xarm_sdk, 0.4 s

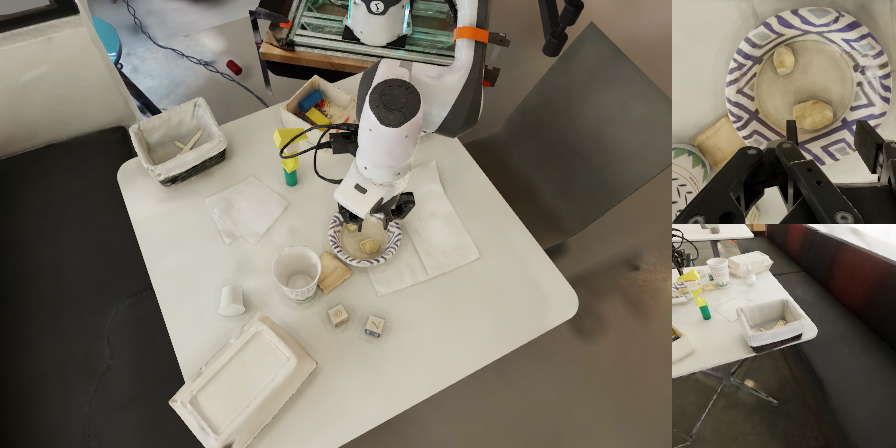R 627 88 89, 2 -2 -100, -30 95 -2, 48. Camera 1040 103 890, -44 -9 -89, -20 98 0
arm.set_servo_cartesian([626.7, 88.4, 88.6, -178.8, 1.1, -162.8])
arm.set_gripper_position(458)

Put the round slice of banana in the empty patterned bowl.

arm.set_servo_cartesian([641.0, 87.0, 84.6, -179.8, -0.2, -161.1])
arm.set_gripper_position(462)
